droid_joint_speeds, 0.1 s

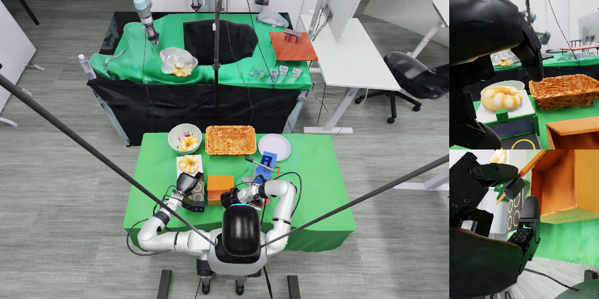R joints -100 -34 119 -13 -92 -8 -17, 277 22 157, 84 32 -44, -53 33 -78, 29, tips -3 69 125, 1 107 126, -40 49 63. L joints -3 81 -22 -22 14 3 23, 285 179 212, 33 -28 -90, -69 58 -43, 80, tips -17 -39 124, -19 -132 123, -51 -47 58. Camera -164 47 1265, 53 1 -85, 3 -100 1

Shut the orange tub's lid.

[0.38, 0.54, 0.08, 0.18, 0.15, -0.12, 0.92, 0.73, 0.000, 0.000, 0.000, 0.000, 0.000, 0.000, 0.000, 0.000, 0.000, 0.00, 0.00, 0.00, 0.00, 0.00, 0.00, 0.00, 0.10, 0.000, 0.000, 0.000, 0.000, 0.000, 0.000, 0.000, 0.000, 0.000]
